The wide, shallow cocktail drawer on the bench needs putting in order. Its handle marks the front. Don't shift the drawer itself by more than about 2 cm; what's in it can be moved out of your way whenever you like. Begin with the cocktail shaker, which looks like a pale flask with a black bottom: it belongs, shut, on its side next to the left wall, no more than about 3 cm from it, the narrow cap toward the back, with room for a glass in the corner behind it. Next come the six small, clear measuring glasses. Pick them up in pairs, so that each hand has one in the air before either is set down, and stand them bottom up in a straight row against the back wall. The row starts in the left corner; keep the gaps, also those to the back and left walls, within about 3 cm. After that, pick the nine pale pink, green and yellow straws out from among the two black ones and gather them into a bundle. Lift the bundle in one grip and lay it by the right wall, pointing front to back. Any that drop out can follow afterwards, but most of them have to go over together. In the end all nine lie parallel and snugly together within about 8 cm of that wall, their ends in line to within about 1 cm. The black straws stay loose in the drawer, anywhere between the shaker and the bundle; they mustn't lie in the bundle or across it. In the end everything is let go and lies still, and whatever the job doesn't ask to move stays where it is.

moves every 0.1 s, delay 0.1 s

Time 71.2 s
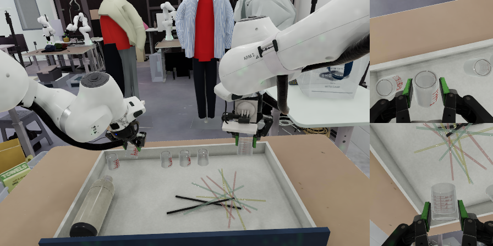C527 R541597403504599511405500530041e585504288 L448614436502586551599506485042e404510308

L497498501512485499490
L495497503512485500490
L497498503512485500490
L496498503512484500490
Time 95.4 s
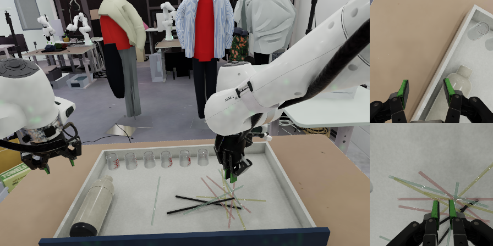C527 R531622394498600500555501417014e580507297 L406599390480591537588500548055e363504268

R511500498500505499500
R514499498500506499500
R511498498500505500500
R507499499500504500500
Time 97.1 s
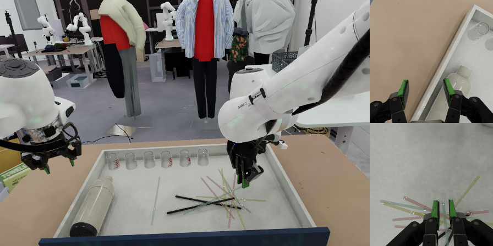C527 R539627393499600500544500410014e582506296 L406599390480591537588500548055e363504268

R500506500
R500505501500500500486
R500503501500500500486
R500500501500500500489
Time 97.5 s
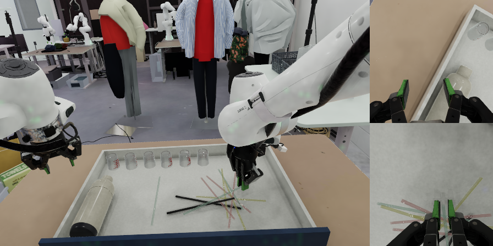C527 R539628393499600500544500410005e582507297 L406599390480591537588500548055e363504268

R500500501500500500495
R500495501
R500489501
R500478499
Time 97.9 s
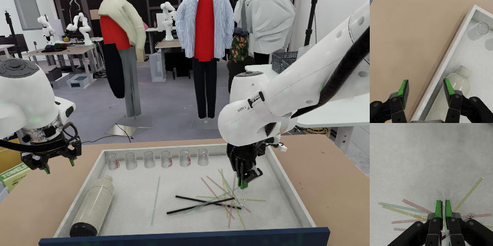C527 R539627393499600500544501410004e582506296 L406599390480591537588500548055e363504268

R500471498
R500481499
R500495499
R500505500
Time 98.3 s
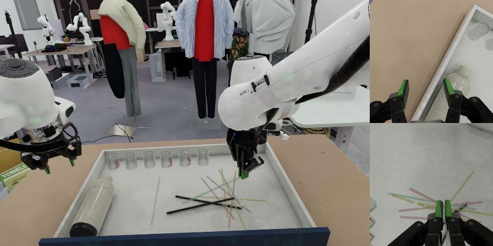C527 R539619393499600500544500410003e583505293 L406599390480591537588500548055e363504268

R499502501
hold
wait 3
R486501505500493500497
R472502510500487500497
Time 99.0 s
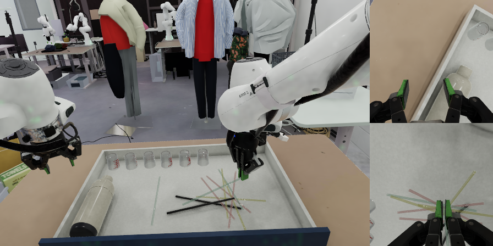C527 R537619393499600500547501412003e582506295 L406599390480591537588500548055e363504268

R471504511500488500497
R474504511499488500497
R473502511499485501497
R472502510499488501497
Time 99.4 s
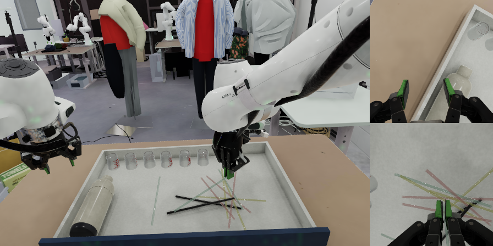C527 R525620397498600499564501423003e578509301 L406599390480591537588500548055e363504268

R472505511499488501497
R472504512500485500497
R473502510500488500497
R472503510499488500497
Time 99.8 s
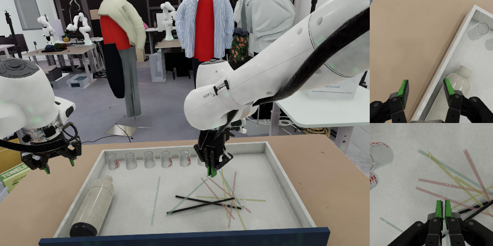C527 R513622401498600498577501436003e573513307 L406599390480591537588500548055e363504268

R472503512499485500497
R473502511499488500497
R473504511499488500497
R472503512500485500497
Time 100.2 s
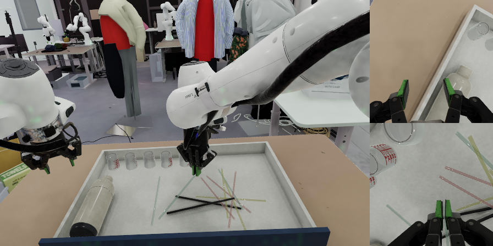C527 R502623405497600497588501452003e568519314 L406599390480591537588500548055e363504268

R473502511500488500497
R472504511499488499497
R472503512499485500497
R473503511499488500497
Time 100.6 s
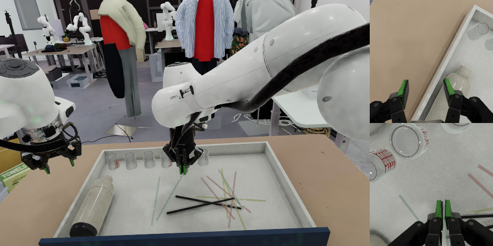C527 R490624410498600495596501471003e563527320 L406599390480591537588500548055e363504268

R473504511499488499497
R473502511500486499497
R472502511500488500497
R478506509499491500497
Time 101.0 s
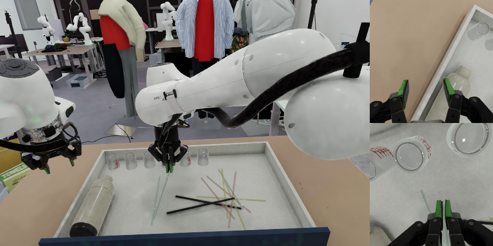C527 R479625413498600494599501489003e556537326 L406599390480591537588500548055e363504268

R484506508499492499497
R485505507500493499497
R488504505500494499497
R495506502
